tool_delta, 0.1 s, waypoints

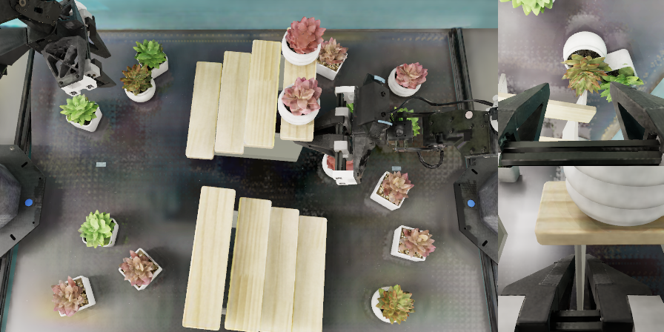R 101 686 262, -92 38 8, 8 -1 100, 7. L -238 696 390, 32 95 5, -22 3 98, 54. Camera 811, 2 96 29, 100 -2 0

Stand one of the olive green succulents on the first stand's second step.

R500499501499500500493 L478502495493500511507
